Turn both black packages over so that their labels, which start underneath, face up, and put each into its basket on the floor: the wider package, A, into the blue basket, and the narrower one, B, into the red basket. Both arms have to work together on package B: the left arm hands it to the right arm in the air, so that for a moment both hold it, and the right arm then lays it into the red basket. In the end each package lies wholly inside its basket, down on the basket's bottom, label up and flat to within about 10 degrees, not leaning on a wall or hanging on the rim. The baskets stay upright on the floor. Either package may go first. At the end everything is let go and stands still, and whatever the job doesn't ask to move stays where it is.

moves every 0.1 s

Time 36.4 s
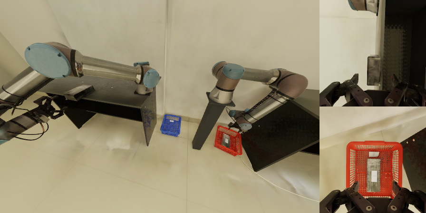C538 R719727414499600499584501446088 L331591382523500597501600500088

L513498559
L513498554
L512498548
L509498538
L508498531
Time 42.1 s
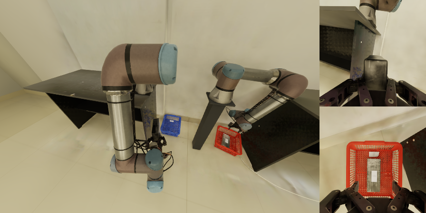C538 R719727414499600499584501446088 L496649354497521598598483506049

L562557583493483470490
L558556586493483470490
L554555590494483469490
L550554593494483469490
L546553595495483468490
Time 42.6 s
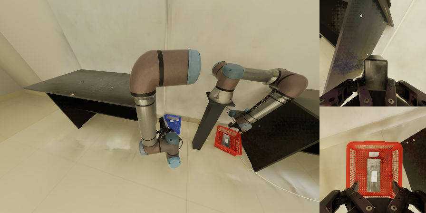C538 R719727414499600499584501446088 L514666379489530595586455525049

L543553597495482468490
L540552598495482468490
L538552599495481468490
L536553600495480468490
L534553600494479468490
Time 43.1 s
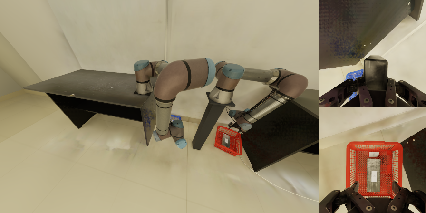C538 R719727414499600499584501446088 L526682408483541590560432542049

L533554600494478468490
L532555599493478468490
L533555599492477468490
L533555599492476468490
L533553599492476469490
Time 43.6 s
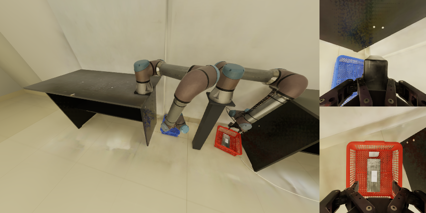C538 R719727414499600499584501446088 L537698437479554581524422558049

L533551600493476469490
L530545593494479473490
L527539585495481475490
L520529568497485481490
L514521553498489486490
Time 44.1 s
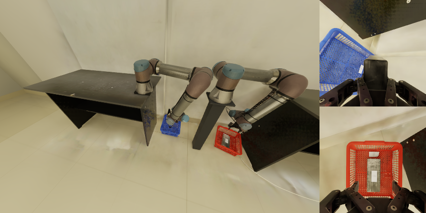C538 R719727414499600499584501446088 L546711462479565573489424565049

L508513535499493491490
L504508521500496495490
L502504511500497498490
L500503506
L499502503
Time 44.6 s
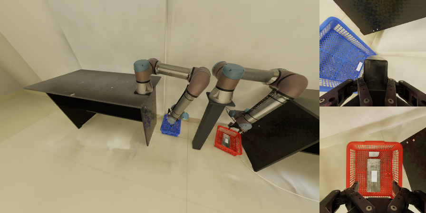C538 R719727414499600499584501446088 L548713469479567571482426564049

L499501502
L499501501
hold
hold
hold
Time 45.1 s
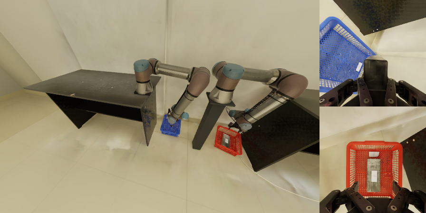C538 R719727414499600499584501446088 L547714469478567571482425564049

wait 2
L499508501
L499515502
L497537504
L496557506500501499490
L495572508
L494581509
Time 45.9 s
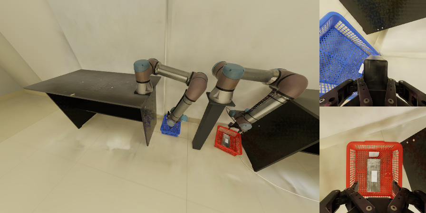C538 R719727414499600499584501446088 L546726470479567571482426564049

L495574508
L495564507
L497552505
L498542503
L499531502
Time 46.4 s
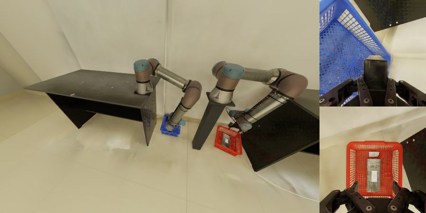C538 R719727414499600499584501446088 L545744472479567571481426564049

L500522501
L500514501500500500539
L500509501500500500539
L500505501500500500539
L500502501500500500539
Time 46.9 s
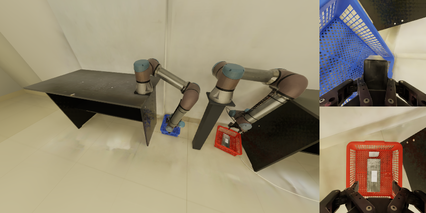C538 R719727414499600499584501446088 L545749472479567571481426564057

L500501501500501500539
L500500500500501500524
L502504496498501499509
L503508492497500499500
L504514487494500498500
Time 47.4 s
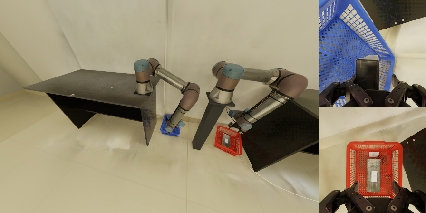C538 R719727414499600499584501446088 L545750472480568571481426565088

L505519483492500498500
L506523481491500497500
L506526481490500497500
L506528481490500497500
L505529482490500497500
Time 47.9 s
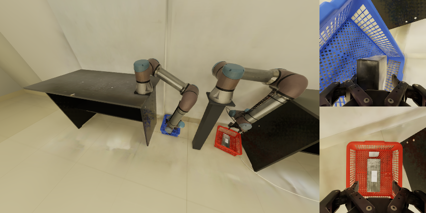C538 R719727414499600499584501446088 L547757467482574564479433571088

L505530483490500497500
L504531484490500497500
L504529487491500498500
L503526489493500498500
L502518493495500499500
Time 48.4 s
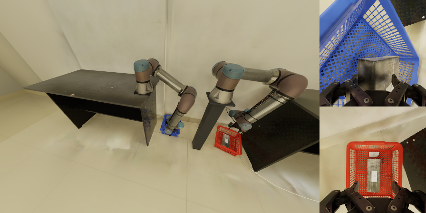C538 R719727414499600499584501446088 L548765462484580557478441577088

L501512495497500499500
L501506497
L500503498
hold
hold
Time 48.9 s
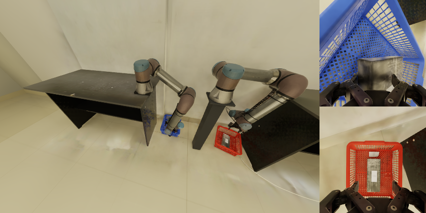C538 R719727414499600499584501446088 L548768462485582556478442579088

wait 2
L501501498498500500500
L502502497496499499500
L503503494493499499500
L503504493491499498500
L504495491491499498500
L505486489492500498500
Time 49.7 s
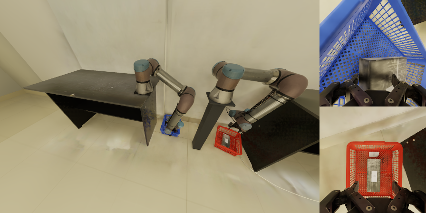C538 R719727414499600499584501446088 L548768460485586550476448582088

L505472486494500499500
L506461485497500499500
L505448485
L506438485
L505425485
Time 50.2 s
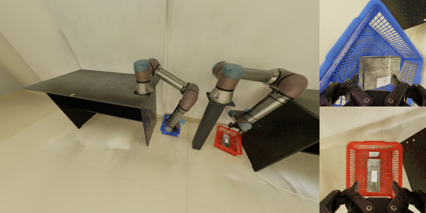C538 R719727414499600499584501446088 L550756455486587547476451584088

L505414485
L505416486
L504420487
L503436490
L502451493
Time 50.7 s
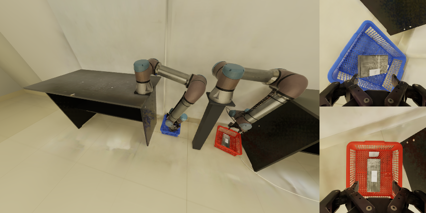C538 R719727414499600499584501446088 L551733451486587547476451584088

L502468495
L501480497
L501489498
L501494499
L501497500
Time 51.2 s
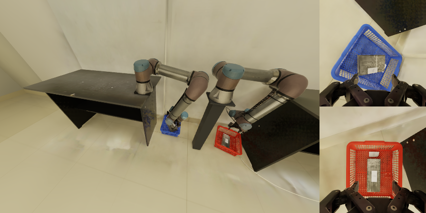C538 R719727414499600499584501446088 L551727451486587547476451584088

L501498500
hold
hold
hold
hold
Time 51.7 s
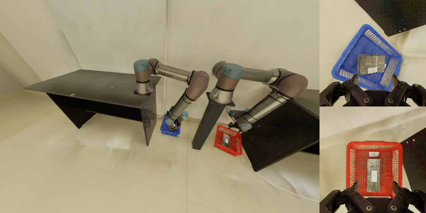C538 R719727414499600499584501446088 L552727450486587547476451584088

hold
hold
hold
hold
hold
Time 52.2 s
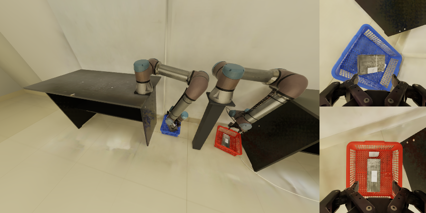C538 R719727414499600499584501446088 L552727451486587547475451584088

hold
hold
hold
hold
hold
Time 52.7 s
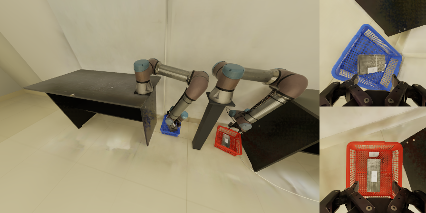C538 R719727414499600499584501446088 L552727450486587547475451584088

done
